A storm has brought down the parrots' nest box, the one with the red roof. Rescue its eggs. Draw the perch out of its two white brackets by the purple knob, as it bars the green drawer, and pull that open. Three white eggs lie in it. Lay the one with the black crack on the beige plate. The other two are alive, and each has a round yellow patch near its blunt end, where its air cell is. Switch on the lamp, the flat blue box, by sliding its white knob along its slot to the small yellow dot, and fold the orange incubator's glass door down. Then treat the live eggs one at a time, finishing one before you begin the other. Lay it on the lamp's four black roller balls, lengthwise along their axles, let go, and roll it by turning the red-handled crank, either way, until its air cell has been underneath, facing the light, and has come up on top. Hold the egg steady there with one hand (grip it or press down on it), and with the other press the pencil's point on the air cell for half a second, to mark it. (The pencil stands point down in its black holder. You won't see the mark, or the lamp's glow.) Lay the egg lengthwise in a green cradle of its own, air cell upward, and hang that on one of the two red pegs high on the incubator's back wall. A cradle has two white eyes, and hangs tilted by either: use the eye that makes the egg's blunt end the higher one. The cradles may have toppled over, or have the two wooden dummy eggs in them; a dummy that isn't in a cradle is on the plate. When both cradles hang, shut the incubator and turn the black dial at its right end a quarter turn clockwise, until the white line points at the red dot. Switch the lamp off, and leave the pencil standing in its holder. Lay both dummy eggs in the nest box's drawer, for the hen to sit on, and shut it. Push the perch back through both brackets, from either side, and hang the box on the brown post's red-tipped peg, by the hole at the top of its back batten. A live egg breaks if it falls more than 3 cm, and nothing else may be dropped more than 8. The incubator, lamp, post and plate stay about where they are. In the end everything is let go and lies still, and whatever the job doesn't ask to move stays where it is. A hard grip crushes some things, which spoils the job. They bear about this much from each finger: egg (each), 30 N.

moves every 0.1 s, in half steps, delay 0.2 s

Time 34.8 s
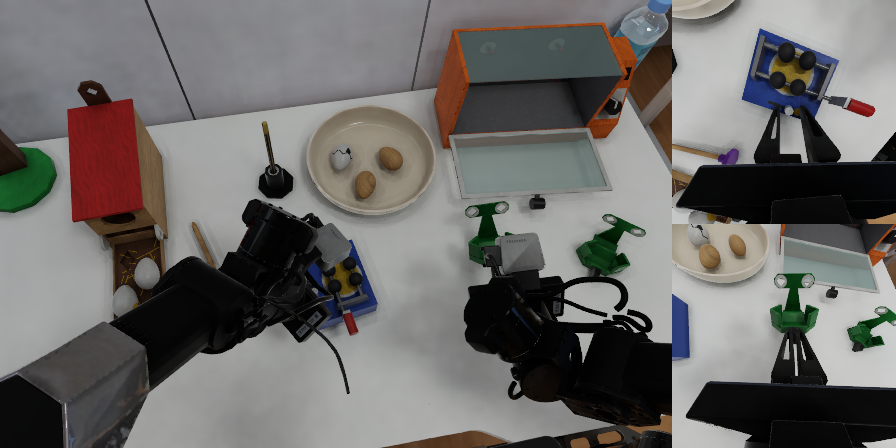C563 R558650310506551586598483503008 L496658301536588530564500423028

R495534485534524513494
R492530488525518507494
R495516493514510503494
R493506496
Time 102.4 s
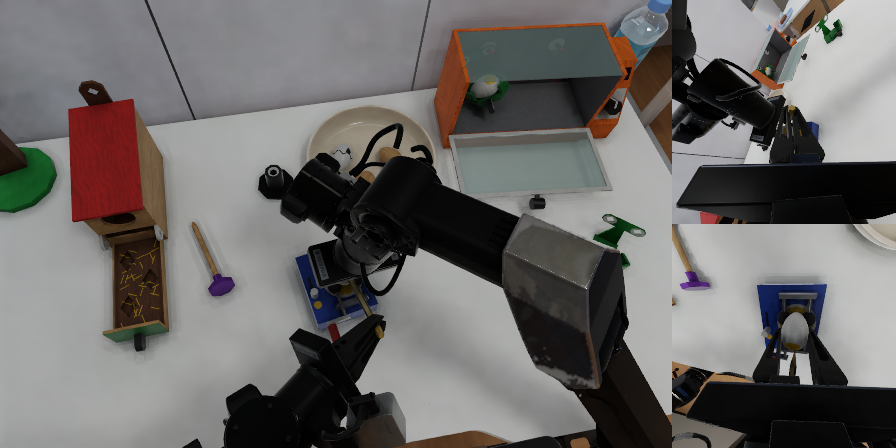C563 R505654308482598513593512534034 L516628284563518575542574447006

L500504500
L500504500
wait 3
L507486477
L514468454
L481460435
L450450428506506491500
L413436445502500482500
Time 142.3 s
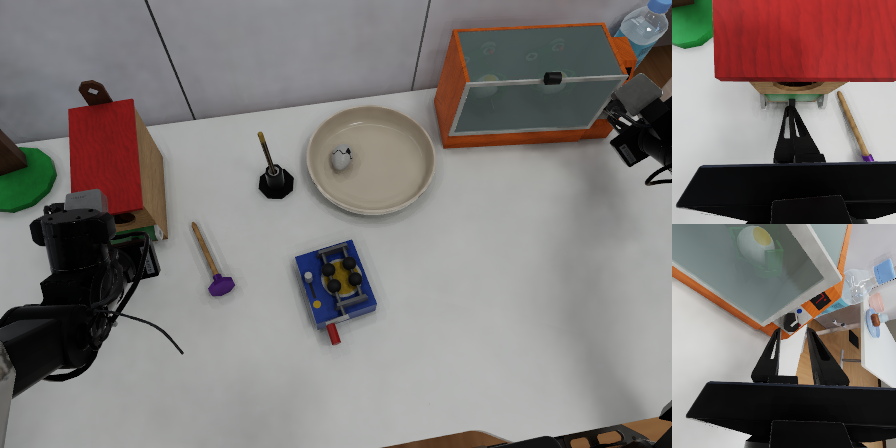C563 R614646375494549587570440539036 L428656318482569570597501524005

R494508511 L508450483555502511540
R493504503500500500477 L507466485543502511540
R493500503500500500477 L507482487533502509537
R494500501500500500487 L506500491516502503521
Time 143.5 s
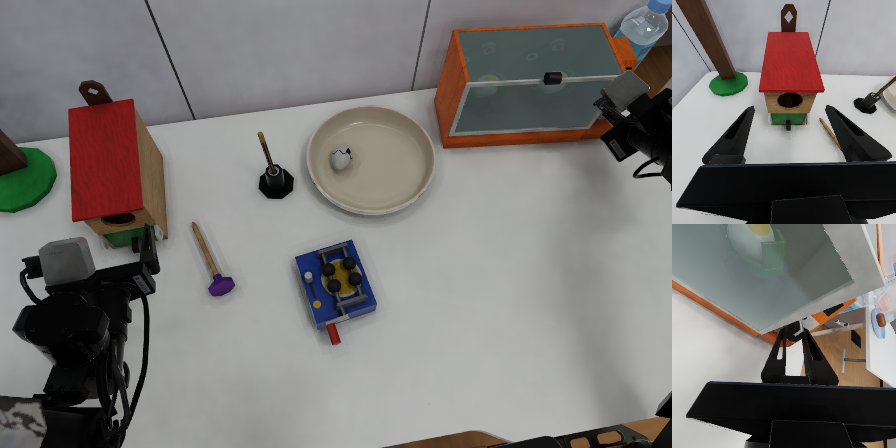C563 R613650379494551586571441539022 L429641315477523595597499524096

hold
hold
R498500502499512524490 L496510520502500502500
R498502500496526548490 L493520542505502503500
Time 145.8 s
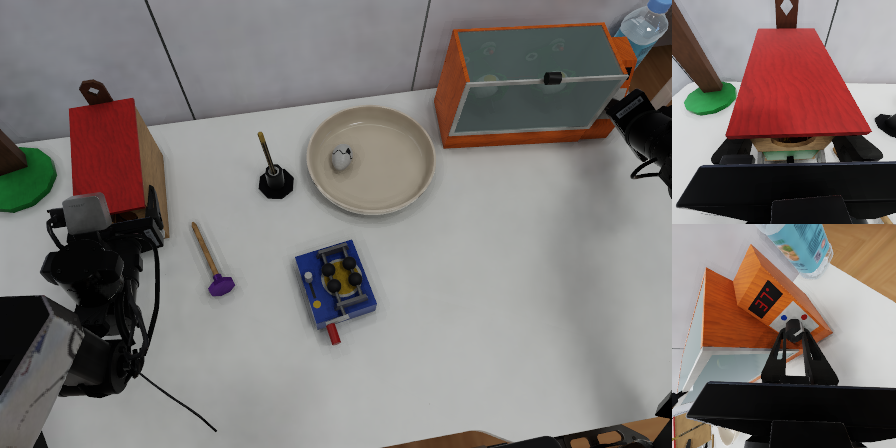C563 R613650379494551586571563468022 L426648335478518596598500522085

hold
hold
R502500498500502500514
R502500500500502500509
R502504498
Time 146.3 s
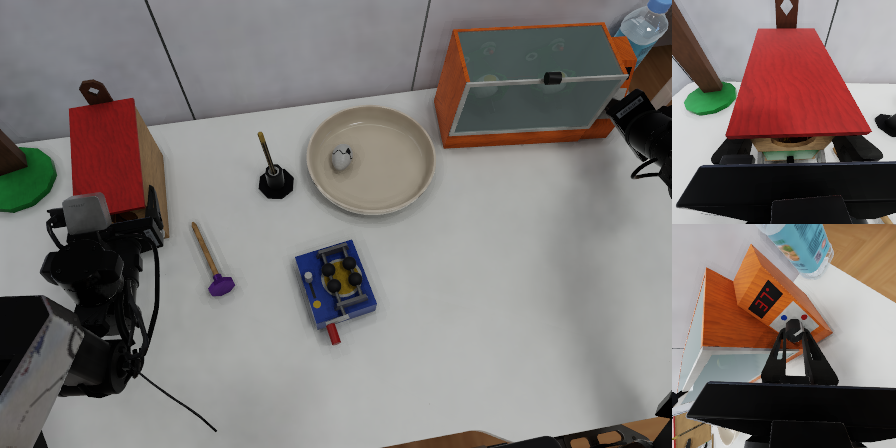C563 R613650379493550586571563469023 L426648335478518596598500522085

R499508494
R501508496
R501506496
R503488466
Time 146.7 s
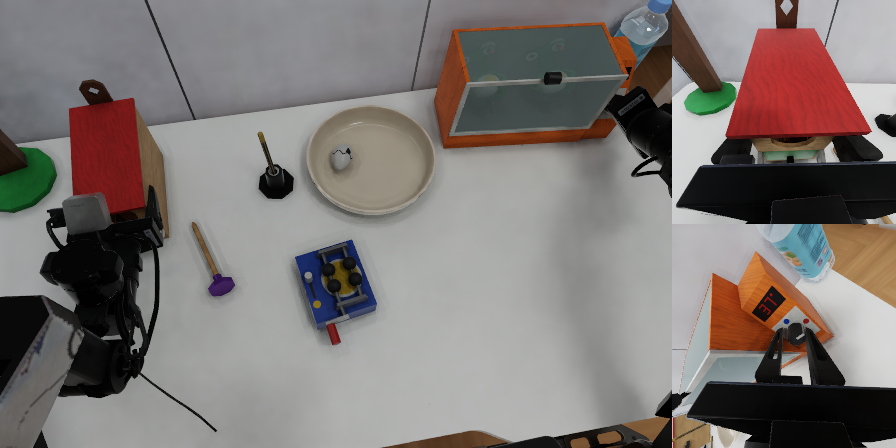C563 R613649379494549587571563469031 L426648335478518596598500522085

R507468436
R488448422501496496526
R470444420501494494526
R425456429502488490514
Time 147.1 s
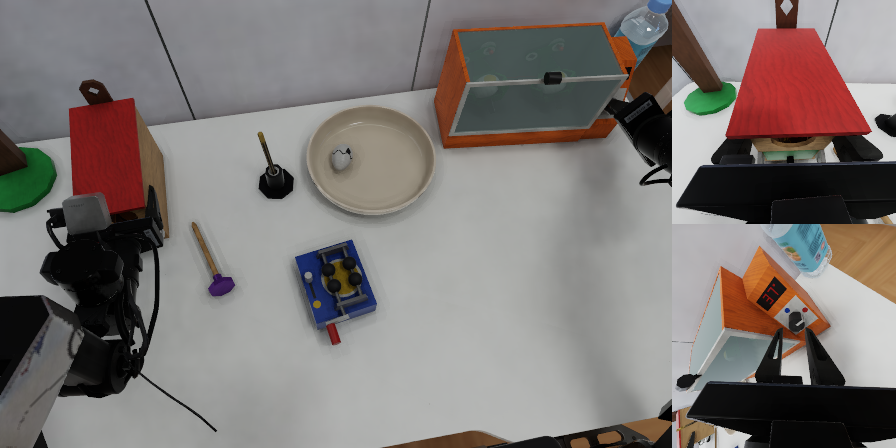C563 R612645372493549587571563470036 L426648335478518596598500522085

R390464438503482486500
R369476444501478484500
R369482442501478484500
R365488441501476484500
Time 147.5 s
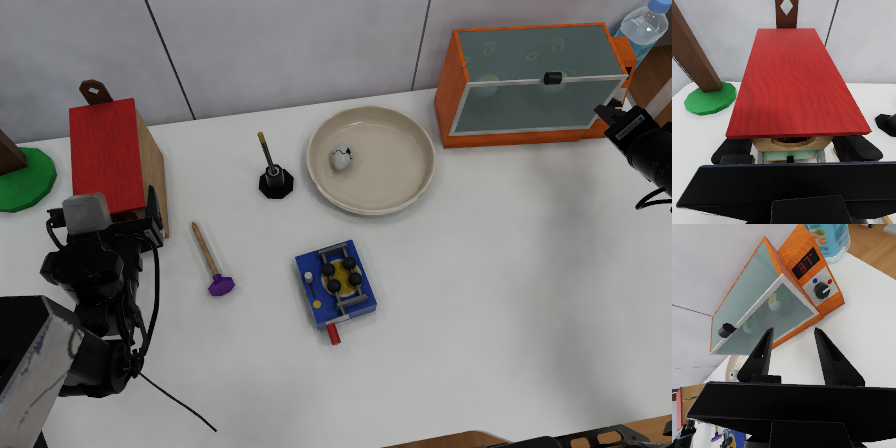C563 R598636360491548587578558476055 L426648335478518596598500522085

R367492442501476484500
R367496442501474486500
R365498441501474486500
R367502442501476484500
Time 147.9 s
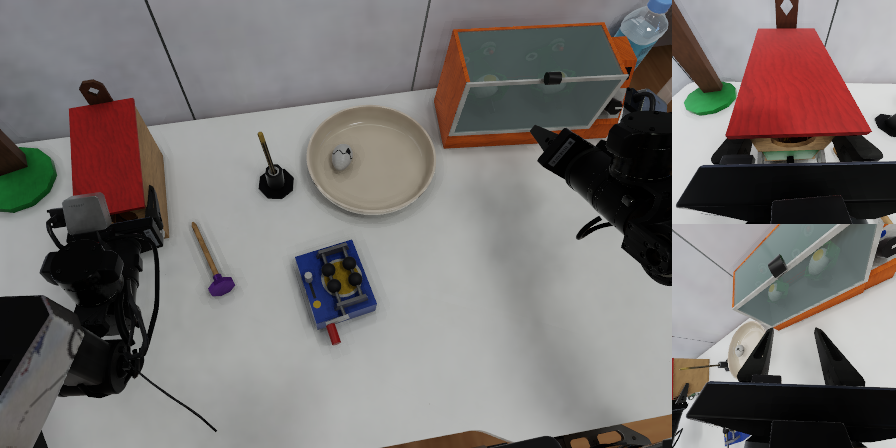C563 R573633349485549586587548488055 L426648335478518596598500522085

R365506441501476484500
R365508443501476484500
R365512441501476484500
R365514441501476484500
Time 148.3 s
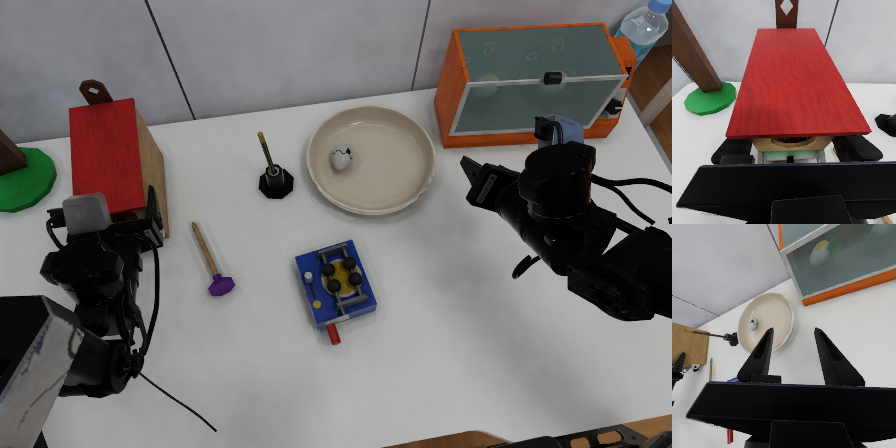C563 R549634338478550584593538501055 L426648335478518596598500522085

R367514442501476484500
R367518442501476484500
R367522442501476484500
R369526442501478484500
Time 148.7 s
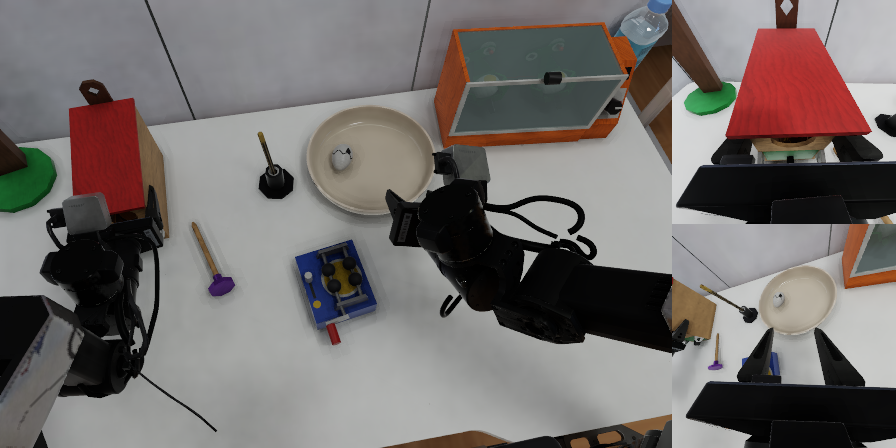C563 R524636328472552581595527515055 L426648335478518596598500522085

R371528443501478484500
R371530443501478484500
R373532445503478484500
R376538446503480484500
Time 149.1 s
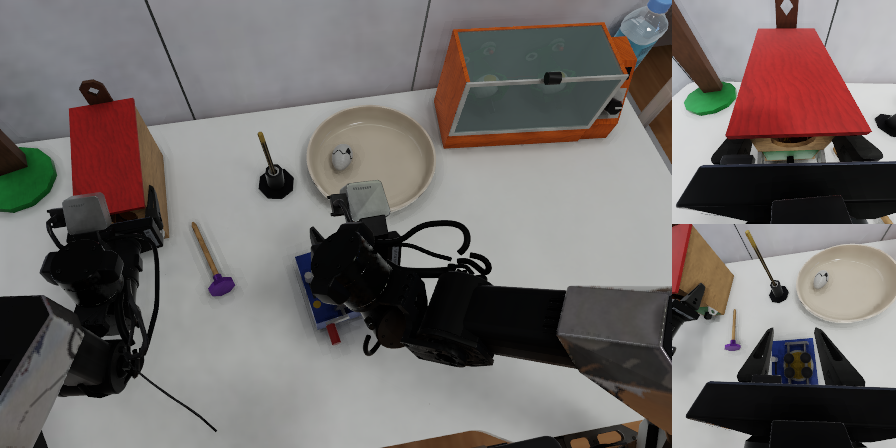C563 R497641316466555576594515531055 L426648335478518596598500522085

R382542447501482484500
R396542452501482486500
R409540458502484488500
R435532470502490492500
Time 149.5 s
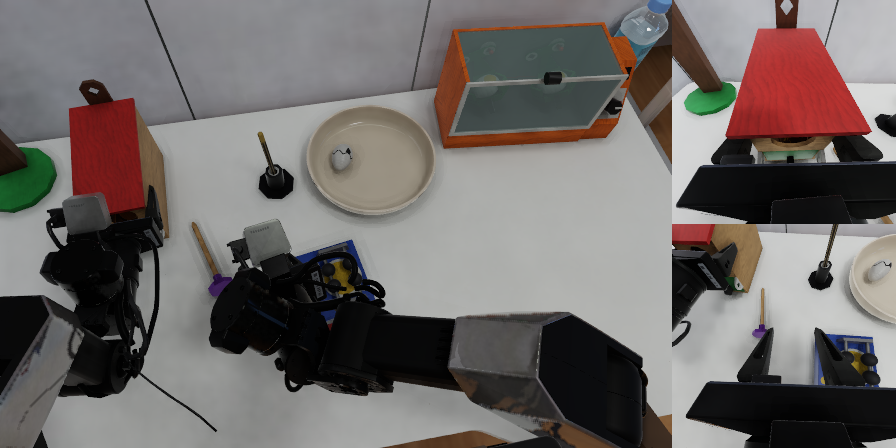C563 R477648308463558573591506542055 L426648335478518596598500522085

R452526478501492496500
R476514489
R491504496
hold
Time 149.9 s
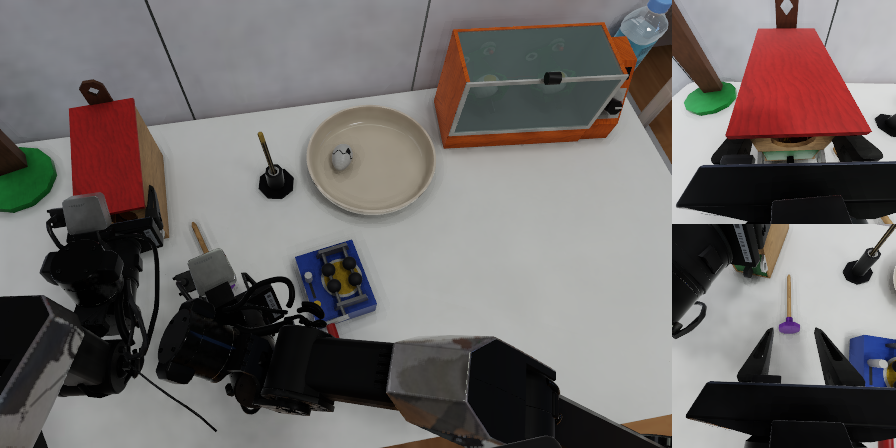C563 R465654303461559571588500548055 L426648335478518596598500522085

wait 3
R494516507
R491536514
R492546519
R496550520
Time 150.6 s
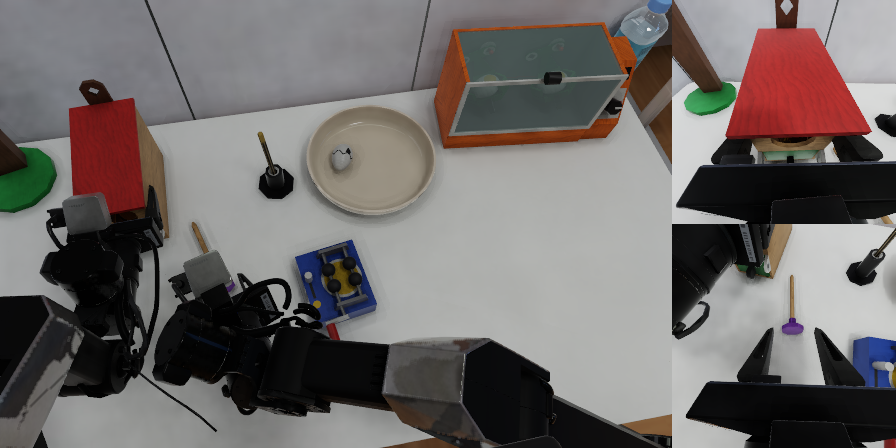C563 R463654303460558571587501549055 L426648335478518596598500522085

R499546522
R498540520
R501526515
R502514509
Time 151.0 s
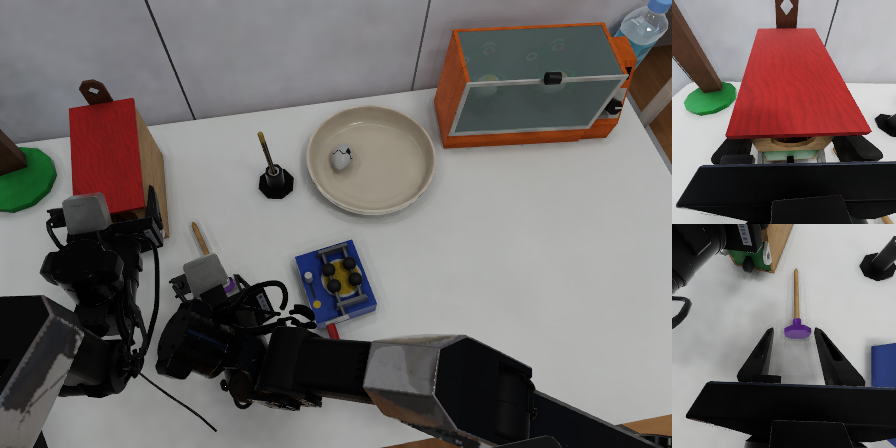C563 R461661305459558570587501549055 L426648335478518596598500522085

R503506507498500498475
R503504507500500498475
R505504507500502498486
R505502507500502500495
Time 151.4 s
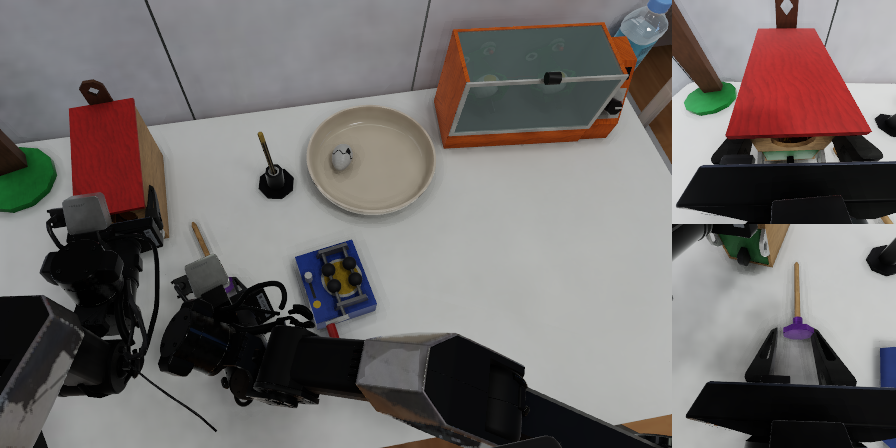C563 R461664306460559570587500550040 L426648335478518596598500522085

R503502505500500500495
R504502503500500500495
R502502502500500500505
hold
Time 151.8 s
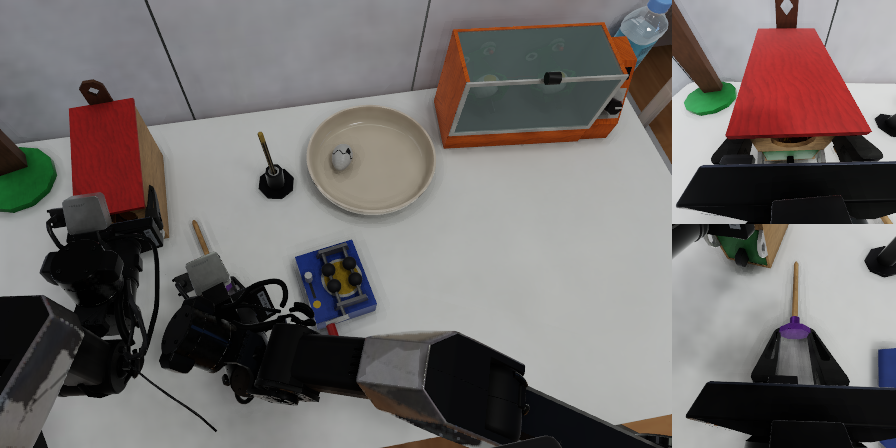C563 R461664306460559570587500549036 L426648335478518596598500522085

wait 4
R503482496500496500500
R503466495500494500500
R506464491501486504500
R508474489503478507500
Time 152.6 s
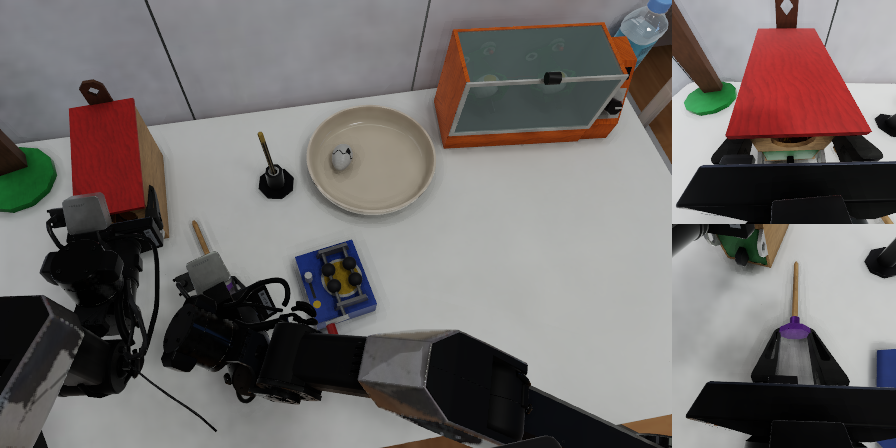C563 R462664306460560569586499551036 L426648335478518596598500522085

R517486485503474505500
R520492484503470505500
R523490478505464505500 L506488493500508500490
R527486477505458507500 L509476486500516500490
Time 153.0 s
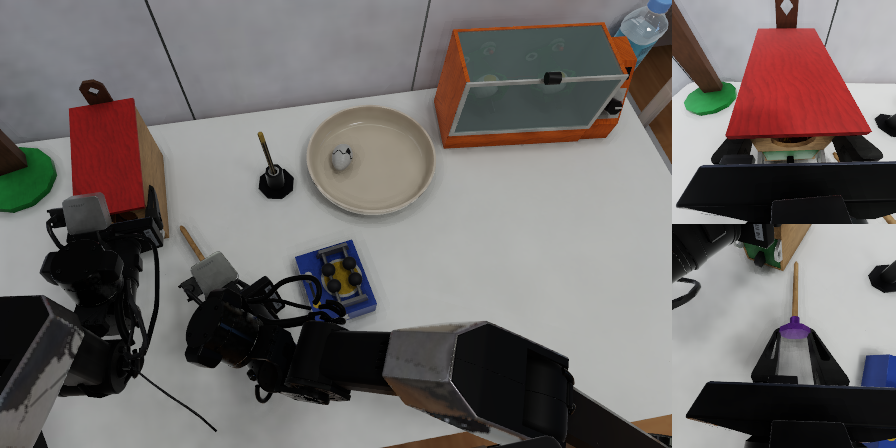C563 R463660303446557562576501565036 L426648335478518596598500522085

R532484474504452509500 L515478475500526500490
R536482475506450509500 L519476469504532499490
R531486480505460507500 L517480467504532499490
R526488485503468505500 L515480466504532499490
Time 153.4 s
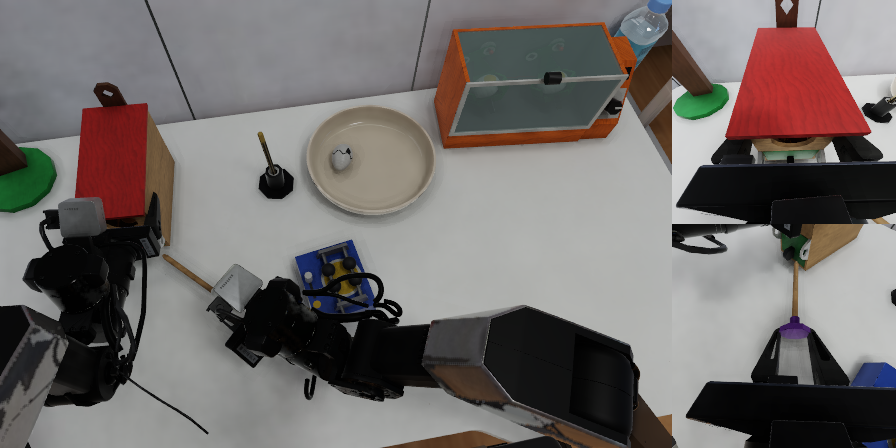C563 R467658297426553542549501587036 L428648332492521598600500508084

R512492492504484503500 L516482464504532499490
R505494503 L515482466504532501490
R498494500 L513482468504530501490
R498494500 L512480470504528499490
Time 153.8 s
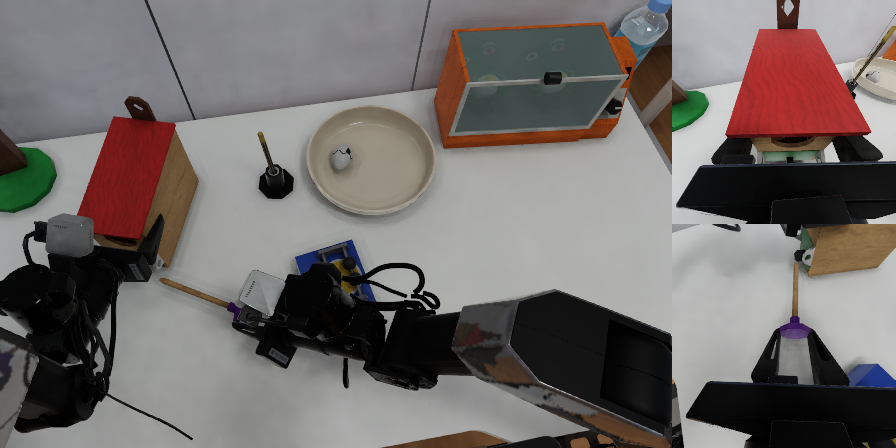C563 R471657295418550528532500595036 L433647324520521596598499480084

R498494500 L506482481504516499490
R498494500 L501486494506504501490
R498494500 L500486498506500501490
R498496500 L502486500
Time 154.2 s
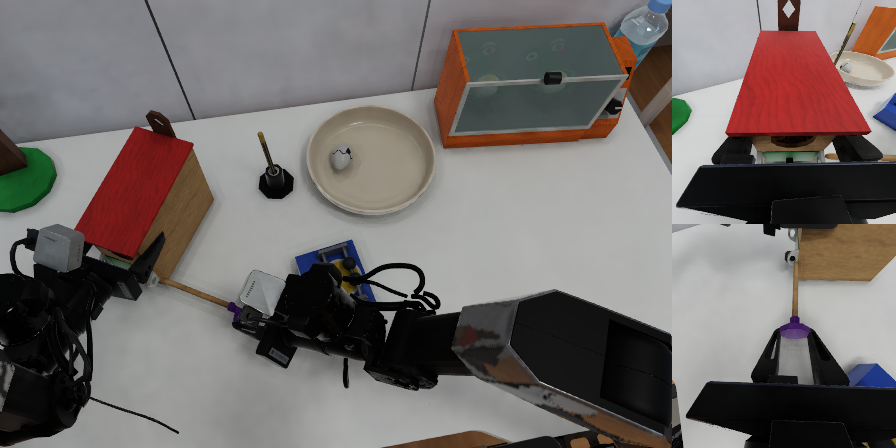C563 R471657295418550528532500595036 L434646321532521593595497468084

L502486500
L502486500
L500486500
L500490500
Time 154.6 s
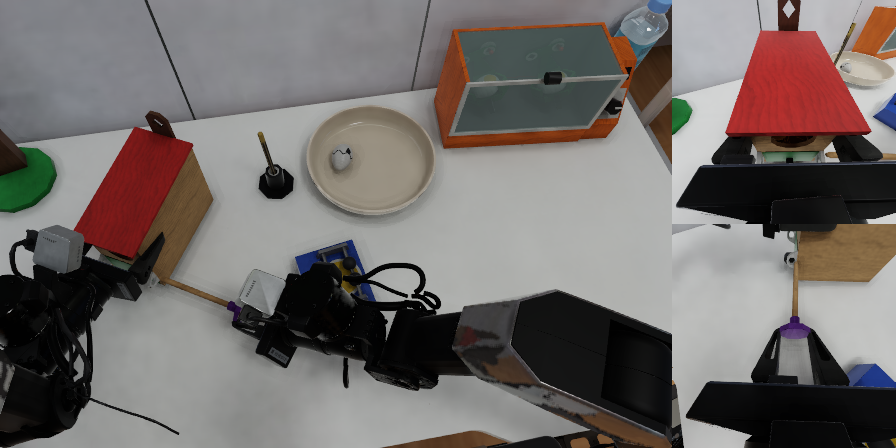C563 R471657295418550528532500595036 L434646321532520593595497468084

L502494500
hold
hold
hold
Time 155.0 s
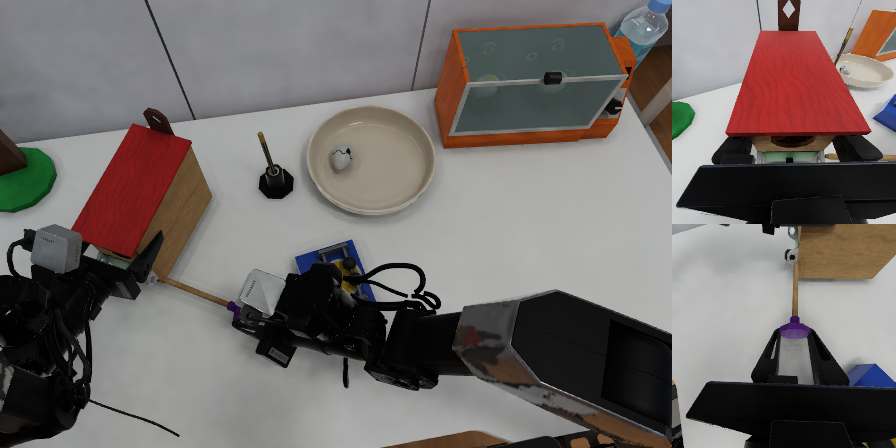C563 R471657295418550528532500595036 L434645321531519593595498468084

hold
R496500497500496502500
R495500495499492504500
R496504497
R502506502
R504506503
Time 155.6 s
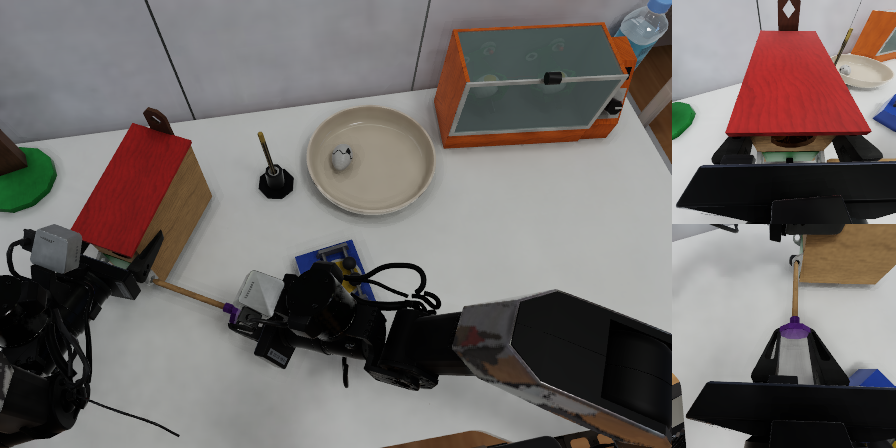C563 R470655294416548526529500596036 L434645321531519593595499468084

R502506502
R502506502
R502504502
hold
hold
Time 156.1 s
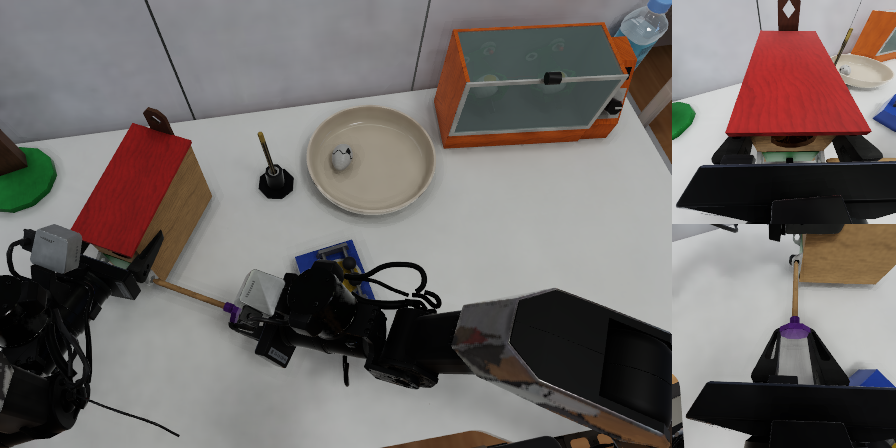C563 R470656294416548526529500596036 L434645321531519593595499468084

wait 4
R493502503
R487504505
R476504507
R470498508
R459494512
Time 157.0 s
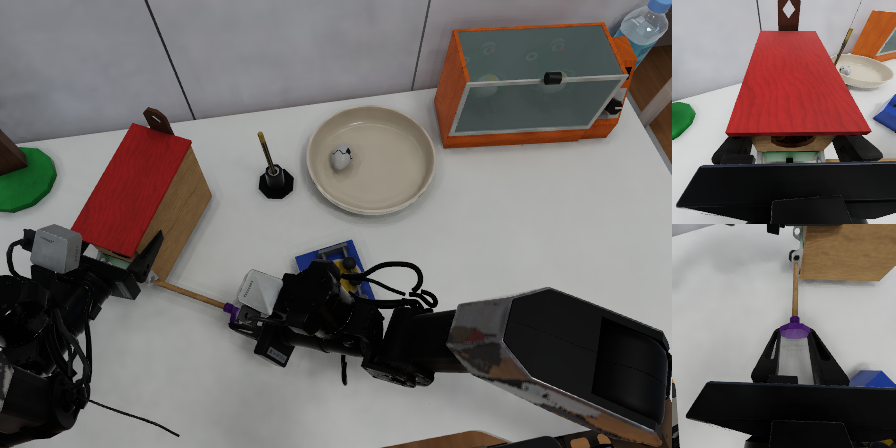C563 R470658295417549525529500596036 L434645321531519593595499469084

R450494512 L509500498
R459490510 L515504495498506498490
R457478509504500509500 L526508493496510497490
R453466509504500511500 L526510493495510495490
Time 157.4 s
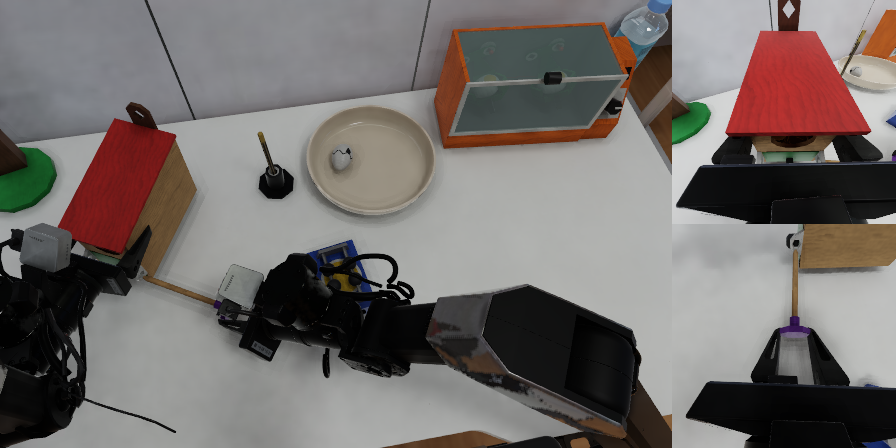C563 R465661297419554525530500595036 L430643322526517595596502474084

R451460510505498513500 L526510493493510494490
R456458507505498515500 L528514492493512494490
R458458506505498515500 L533518490491512492490
R458456504505498515500 L537524491489514492490
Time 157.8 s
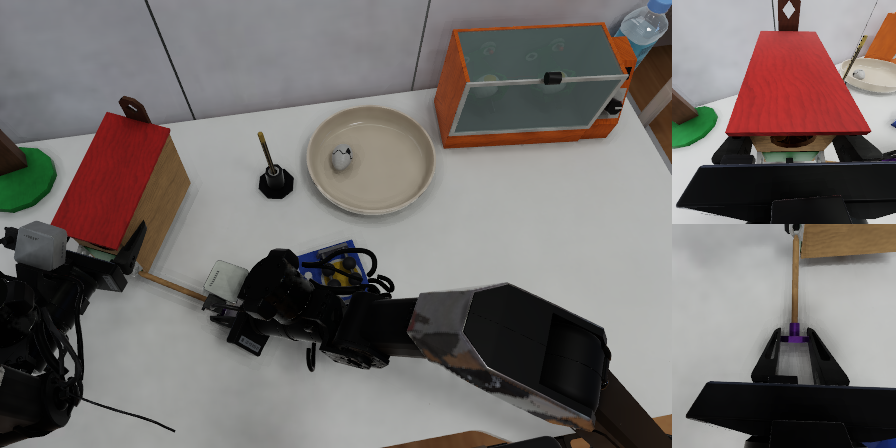C563 R461664299421557525530500595036 L429641322524514596597506475084

R456454505507498518500 L539528490488514491490
R458456506507498518500 L539528488488514491490
R456456505507498518500 L542530486488516491490
R460456504507498518500 L544532487486518491490
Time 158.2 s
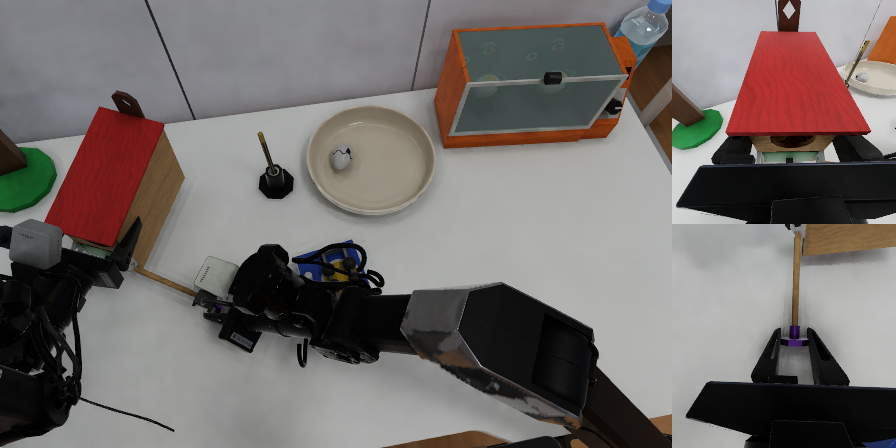C563 R459663300422557525530500595036 L427639323522513597597507477084

R465456503507498518500 L544536487486518489490
R469456500507498518500 L546538487484518489490
R469456500507498518500 L546538487484518489490
R471456500507500518500 L544540485482516488490
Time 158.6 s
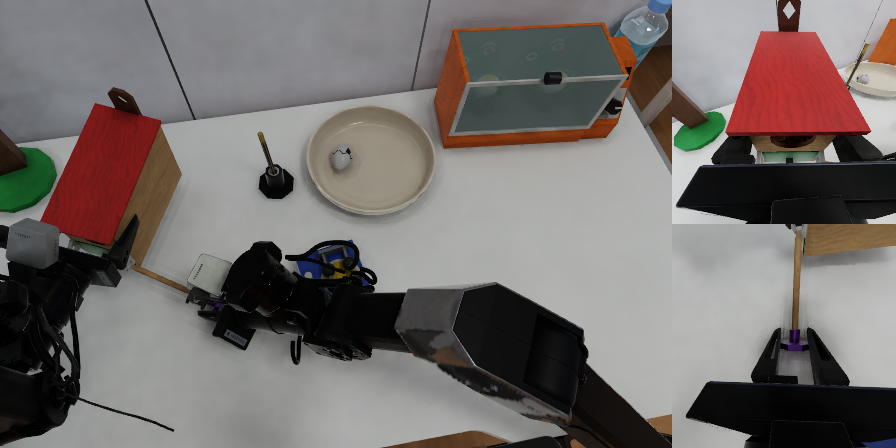C563 R457663300422557525530500595036 L427638323522511597597508477084

R471458500507500518500 L544542485482516488490
R472456498507498518500 L546542485484516489490
R472456498507498518500 L546542487484516489490
R474458499507498518500 L544542487482516490490
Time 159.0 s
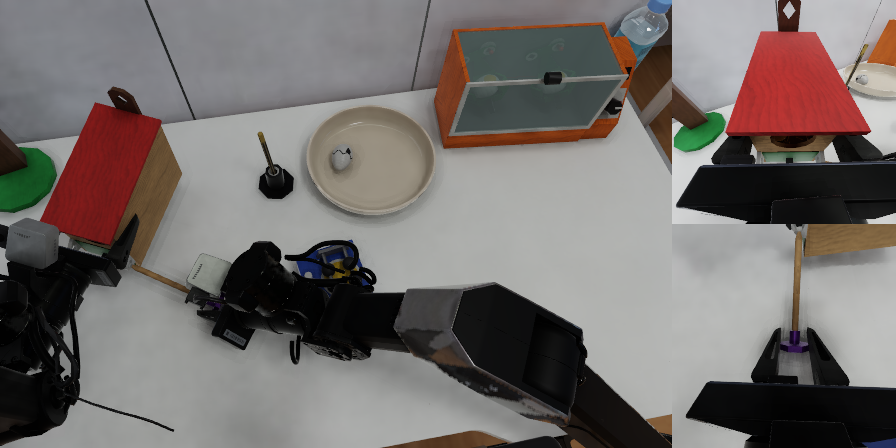C563 R457663300421557525530500595036 L427638323522511597597508477084

R474458499507498518500 L544542487482516490490
R474458499507500516500 L546542487482516490490
R474458499505500515500 L546540485484518489490
R474458499505498515500 L546540485484518489490
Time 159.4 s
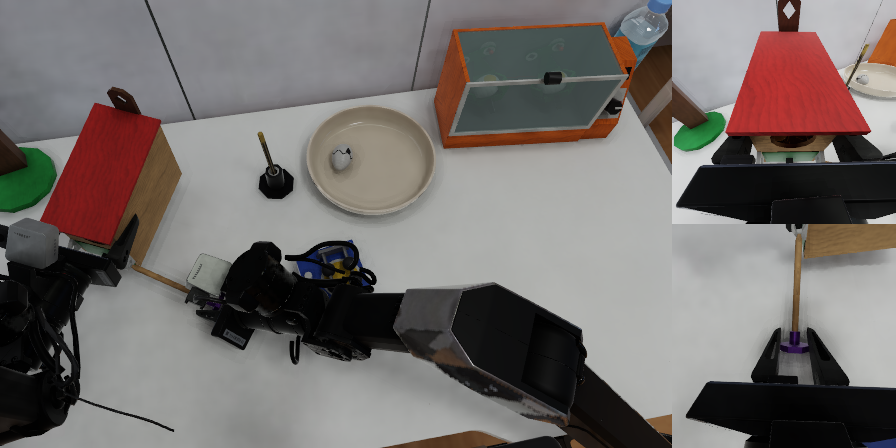C563 R457663300421556525530500595036 L427638323522511597597508477084

R476458499507498516500 L546540487484518490490
R476458499505498517500 L544542487482516490490
R476458499505498517500 L544542485482516488490
R476460499505498515500 L544540485484516489490
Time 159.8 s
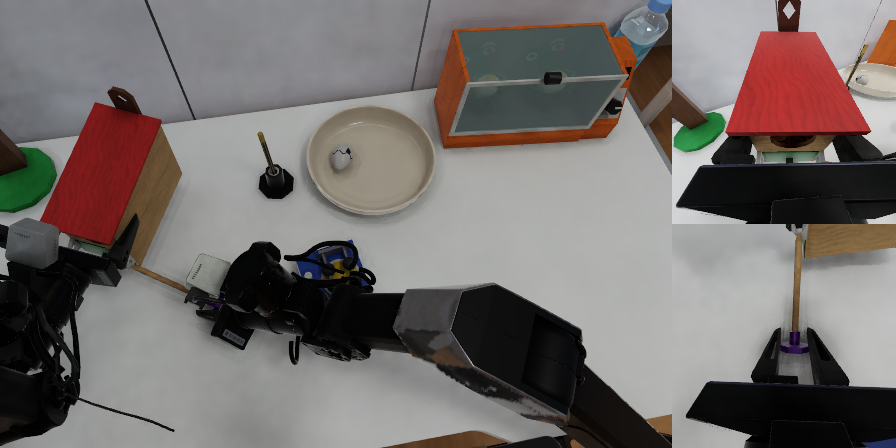C563 R457663300421556525530500595036 L427638323522511597597508477084

R476460499505498515500 L546540485484516489490
R476460499505498515500 L546542487484516490490
R476460499505498515500 L544542487484516490490
R500500500500500500500 L544542487484516490490
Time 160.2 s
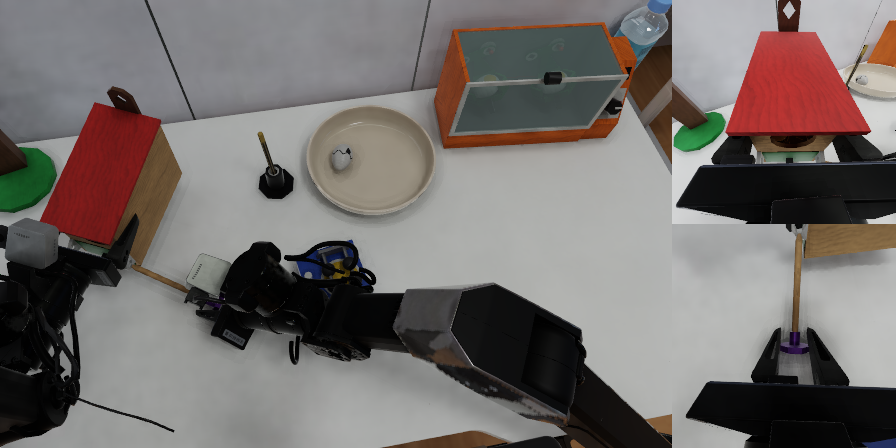C563 R457663300421556525530500595036 L427638323522511597597507477084

L544542487484516490490
R496494499 L544540487484516490490
R490494498 L540540486484516490490
R490494500 L539540488484514490490
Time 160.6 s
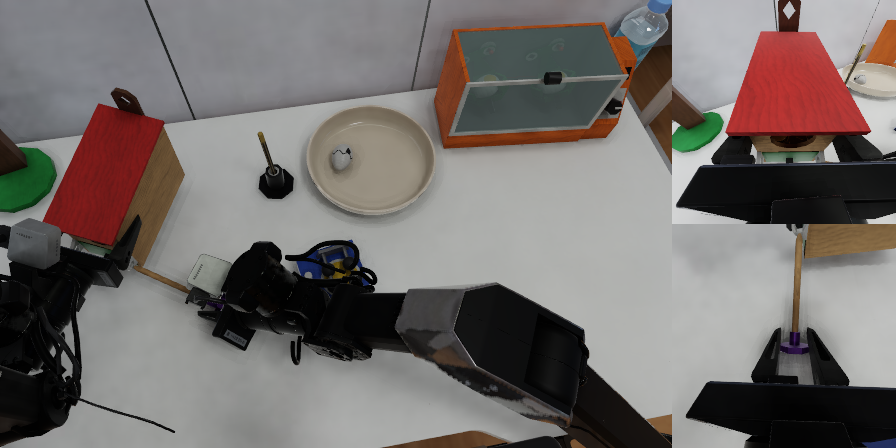C563 R457663300422557525530500595036 L428638323523511597597507476084

R490494500 L539538488484514490490
R490494500 L537538487484514490490
R490494500 L539538488484514490490
R490494500 L539538488486514491490
R490494500 L539538488486514491490
R501494496500500498500 L537538487486514491490
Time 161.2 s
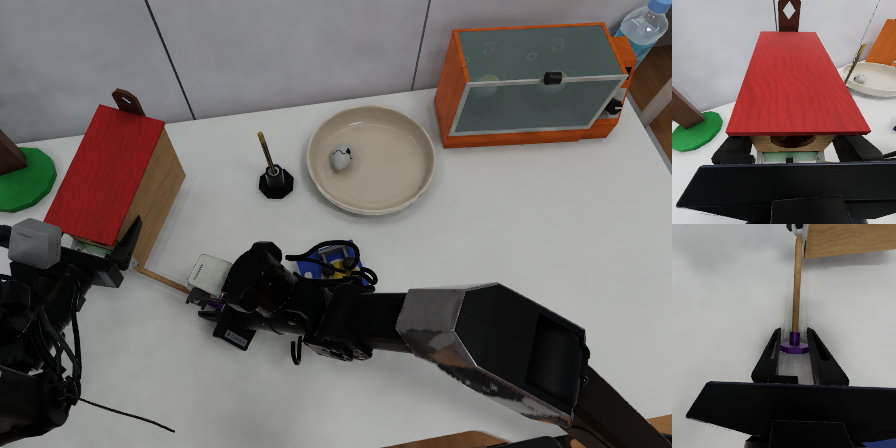C563 R458663300422557524530500595036 L428639323523512597597507476084

R512494492498500491500 L537538487484514490490
R519496490495498485500 L535536487486514491490
R516496491495500483500 L527528489489510494490
R507494495496500489500 L518520493491506496490
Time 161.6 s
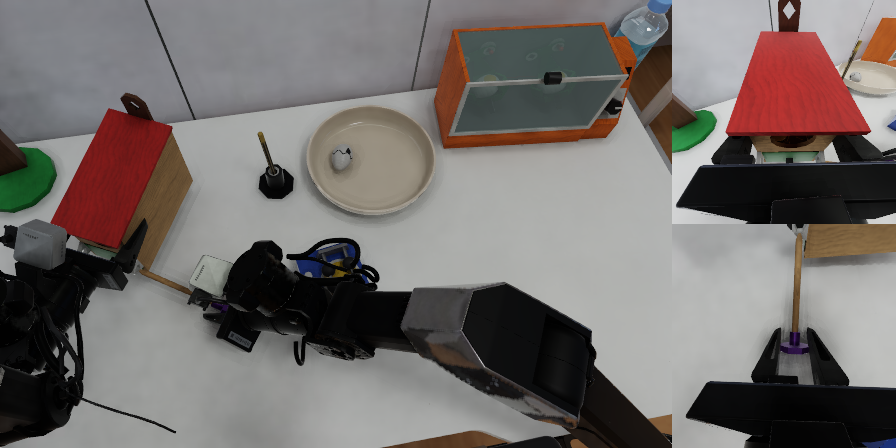C563 R460663299425562523529501596036 L430641322526514595596504473084

R504496499495502485500 L511512496495504497490
R504500499494502480500 L507504497
R500498502497502485500
R498498500497502485500 L498496502
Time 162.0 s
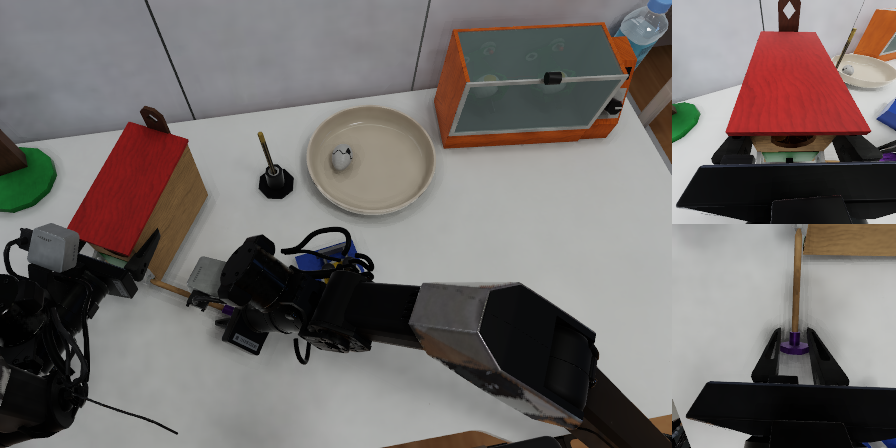C563 R464664297435573518529501596036 L434645321530519593595500469084

R502500498494500480500 L498496502
R500500498495500485500 L496498501
R498500500496500489500 L493496503
L493496503
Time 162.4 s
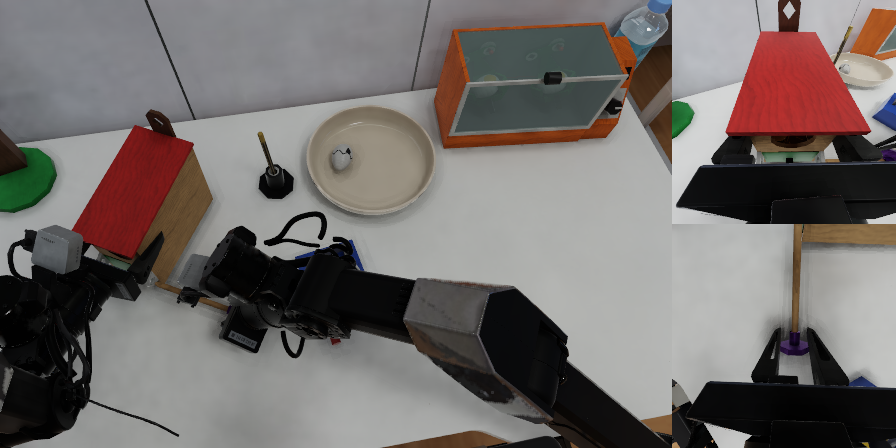C563 R466665297445582515529502596036 L435645320532519593595498468084

R494496501 L493496503
R498498500502502500522 L494496501
R498496500502502500522 L494496501
R498498498500500500513 L496498501
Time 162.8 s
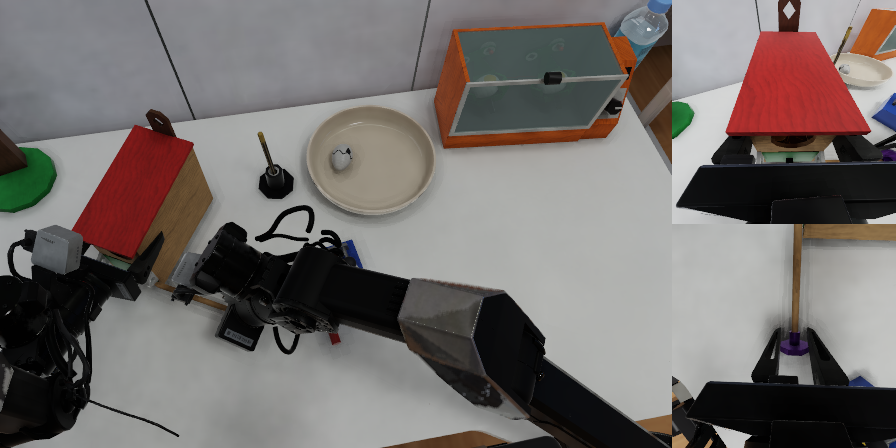C563 R465665297449584514529502596039 L435645320532519593595498468084

R496498497
hold
hold
hold
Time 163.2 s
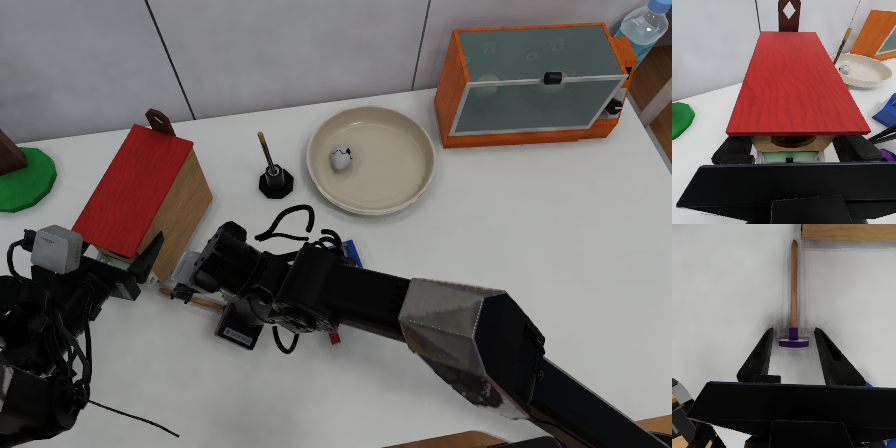C563 R465664297448584515530501595056 L435645320532519593595499468084

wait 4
R502500500501500506500
R504500501504500511500
R511500498505500513500
R511498498505500515500
R513500497507500518500
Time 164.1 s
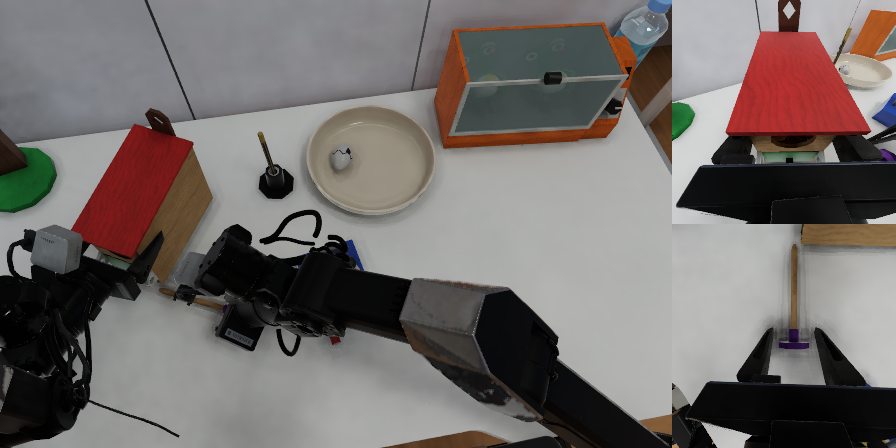C563 R465664297444581517530501595056 L435645320532519593595499468084

R513504497508500522500
R515506497507500524500
R515506497507500524500
R515504499508500520500
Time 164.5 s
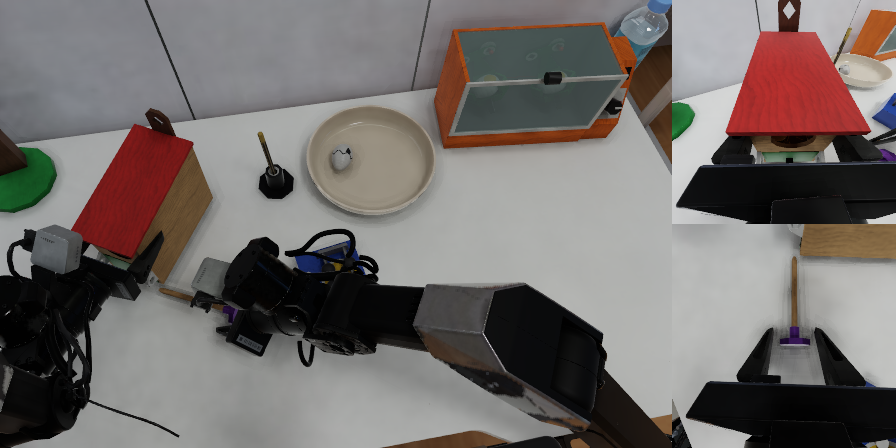C563 R465664297430569521530501596056 L435645320532519593595499468084

R515504499507500518500
R510502500504500509500
R508504502
R504498503500500500474
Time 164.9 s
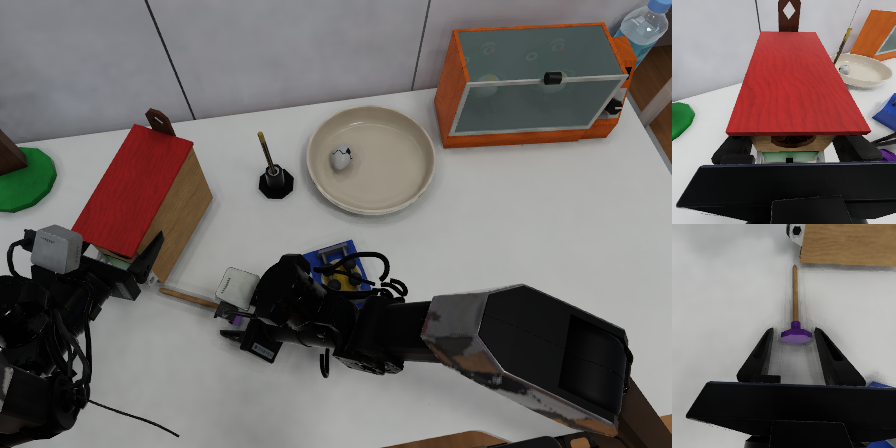C563 R467665296423559524529500596056 L435645321532519593595499468084

R504498503500500500474
R503498505500502500486
R501498504500500502495
R502498502500500500495
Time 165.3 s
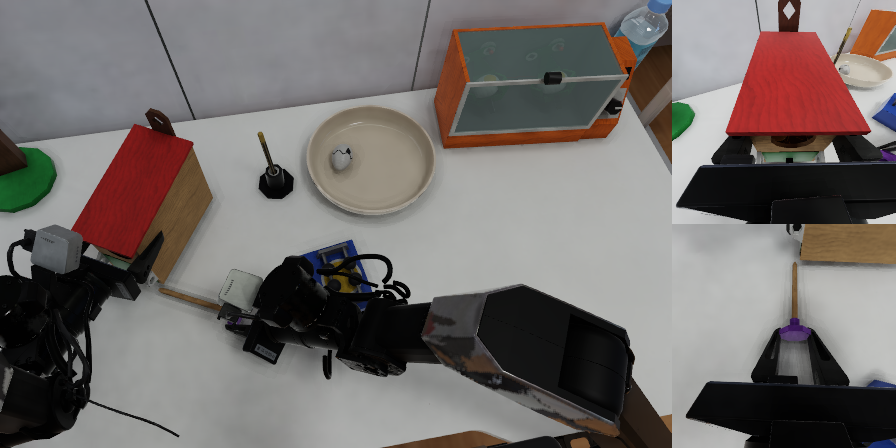C563 R467665296423559524529500596036 L435645321532519593595499468084

R502498502500500500495
R500498500500500500505
hold
hold
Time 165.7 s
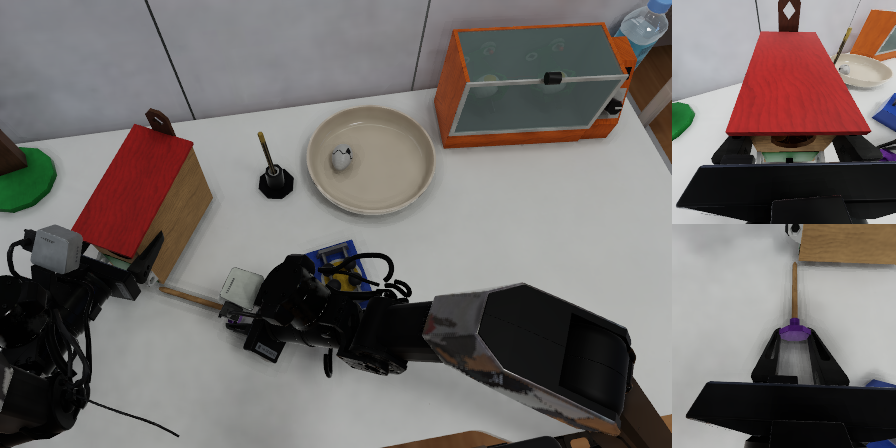C563 R467665296423559524529500596036 L435645321532519593595499468084

hold
R509488496503502507500
R518478492504502511500
R525472487505500513500
R523470486505500515500
R515478489502500511500
